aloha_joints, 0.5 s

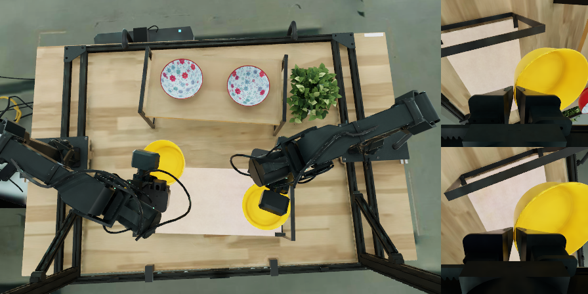R joints 19 92 91 -73 -8 41, -127 -146 219, -22 21 -95, -89 35 28, 2. L joints -34 95 93 -76 -22 -14, -118 142 224, 22 -35 -91, 93 -20 30, 2. Camera -185 -20 1029, 19 0 -98, -5 -100 -1
[-0.588, 1.650, 1.620, -1.332, -0.382, -0.251, 0.03, 0.328, 1.603, 1.586, -1.283, -0.139, 0.719, 0.03]

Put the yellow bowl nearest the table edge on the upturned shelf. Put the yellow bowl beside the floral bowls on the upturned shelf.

[-0.613, 1.734, 1.640, -1.288, -0.377, -0.280, 0.00, 0.302, 1.651, 1.550, -1.200, -0.132, 0.690, 0.00]
